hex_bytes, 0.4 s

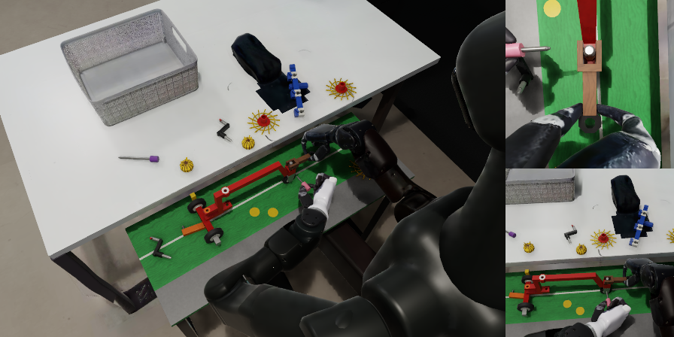R 160 920 638, -25 95 -17, -48 3 88, 13, tips 1 92 166, -1 127 181, -14 93 121, -32 100 124, -51 106 119. L 146 918 537, -49 44 76, 87 26 41, 13, tips -3 104 161, -4 143 167, 12 111 112, 28 109 113, 48 110 110. Camera 882, 0 84 55, 100 0 0

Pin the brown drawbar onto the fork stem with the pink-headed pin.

8008047FF800800800FFF80080080080080080080080080080080080080080080082581188E82080D82EFFF800800800800800800800800800800800800800800800
